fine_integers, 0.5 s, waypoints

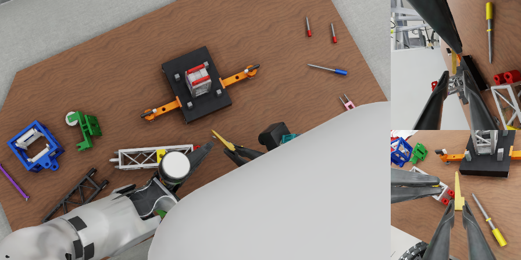R 211 -52 92, 76 41 -50, 25 -90 -37, 9. L 223 -10 98, 26 -88 -40, -17 36 -92, 18. Camera 151 45 817, 15 -8 -99, -45 -89 0
21064,-5184,9168,-23885,-706,-12282,938,22272,-1038,9756,-4338,24883,-16530,1777

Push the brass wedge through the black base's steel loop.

20890,-4670,9104,-23847,-734,-12274,0,22129,-1283,9652,-3964,24786,-16674,1894
